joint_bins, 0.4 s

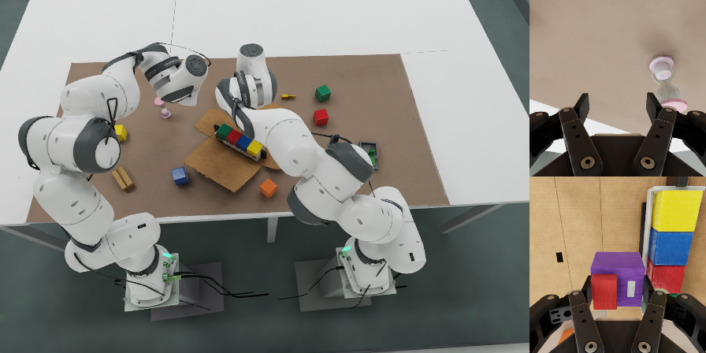R joints -85 -40 109 -100 44 113 138, 502 12 113, 3 4 -100, -82 57 -1, 58. L joints 16 13 -41 -118 55 133 80, 631 285 116, 42 36 -83, -68 73 -2, 68. Camera -234 -6 1111, 43 -3 -90, -5 -100 1

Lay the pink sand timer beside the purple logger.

128 128 128 128 128 128 128 52 128 123 132 120 146 133 116 198
